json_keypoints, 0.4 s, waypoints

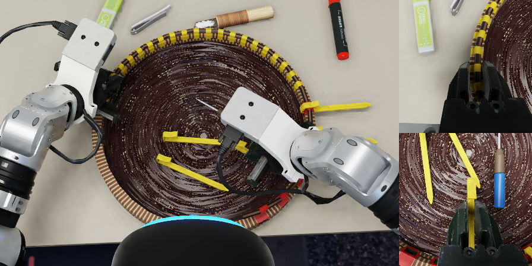R 284 -65 49, 30 49 -82, 86 -52 1, 7. L 401 135 46, 65 -35 -67, -47 -88 1, 14. Camera -2 0 864, 36 1 -93, 1 -100 -1
{"right": {"points": [247.5, -124.1, 147.2, 272.4, -58.4, 49.0, 295.5, -72.3, 49.2]}, "left": {"points": [322.4, 177.8, 126.8, 392.4, 120.3, 46.3, 408.6, 150.6, 46.0]}}

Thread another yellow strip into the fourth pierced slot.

{"right": {"points": [238.0, -142.0, 146.5, 265.8, -79.2, 47.6, 282.9, -89.7, 47.8]}, "left": {"points": [322.4, 177.1, 126.6, 395.7, 125.4, 46.2, 405.1, 143.1, 46.0]}}
